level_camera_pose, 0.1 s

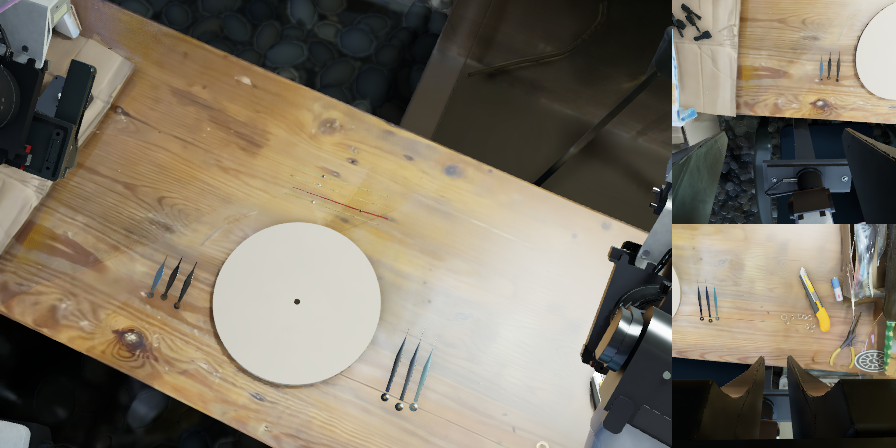R 235 789 191, 16 88 45, 94 1 -34, 17. L -280 795 377, 15 89 43, 94 1 -35, 87. Camera 1111, 0 94 35, 100 0 0
R559697298516588545594501466017 L430699344515589543594501465087

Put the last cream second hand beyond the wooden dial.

R559697298516588546594501466016 L430696343515587546594501467087
